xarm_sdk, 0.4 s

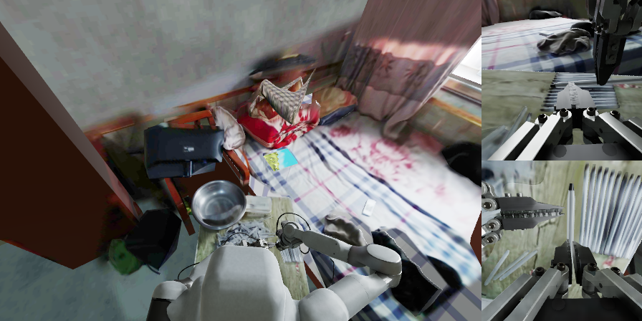R 354 -223 94, 0 0 -100, 30 -95 0, 7. L 386 -196 90, 29 -92 -26, -95 -30 -1, 0. Camera -46 6 1327, 66 4 -75, 8 -100 2
right.set_servo_cartesian([353.7, -223.4, 93.9, -179.9, 0.1, 17.5])
right.set_gripper_position(58)
left.set_servo_cartesian([386.1, -196.5, 90.2, -178.4, -75.0, -74.2])
left.set_gripper_position(0)

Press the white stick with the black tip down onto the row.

right.set_servo_cartesian([353.7, -223.5, 93.9, -179.9, 0.1, 17.6])
right.set_gripper_position(0)
left.set_servo_cartesian([387.7, -202.9, 88.6, -178.6, -74.9, -74.0])
